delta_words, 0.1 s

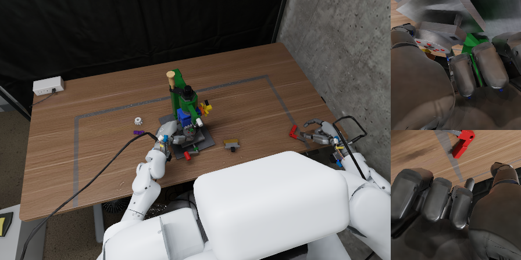R 473 902 576, -59 71 38, -55 0 -84, 33, tips -64 -141 233, -60 -184 233, -30 -144 134, -9 -147 131, 10 -154 122. L -34 919 577, 60 75 27, -43 1 90, 53, tips -66 137 225, -67 205 227, -30 153 127, -9 155 124, 10 161 115. Camera 993, 0 84 54, 100 0 0

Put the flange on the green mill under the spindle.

R right 0 open 2t500500500i500500500 L right 1 down 5 near 1 tipaway 0 close 44t500500500i500500500r500500500
